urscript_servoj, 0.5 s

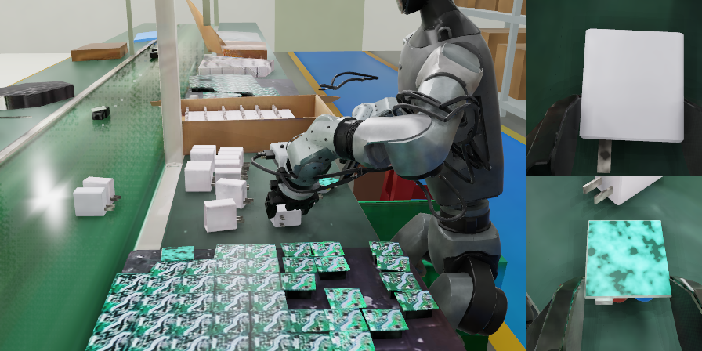R joints 15 -21 -1 -36 -6 20 61, 168 -88 24, 42 73 -54, 87 -50 -1, 41. L joints -43 72 -45 -24 -46 41 -28, 245 98 21, 22 -57 -79, -93 -36 0, 49. Camera 181 985 404, 11 -94 -33, -99 -12 0
servoj([0.2704, -0.3666, -0.0130, -0.6364, -0.1034, 0.3470, 1.0571]) # right
rq_move(128) # right
servoj([-0.7541, 1.2564, -0.7788, -0.4165, -0.8066, 0.7164, -0.4813]) # left
rq_move(104) # left

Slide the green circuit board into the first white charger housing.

servoj([0.2670, -0.3754, -0.0288, -0.6731, -0.0896, 0.3798, 1.0723]) # right
rq_move(153) # right
servoj([-0.7674, 1.2695, -0.7648, -0.4290, -0.8295, 0.7365, -0.4965]) # left
rq_move(137) # left
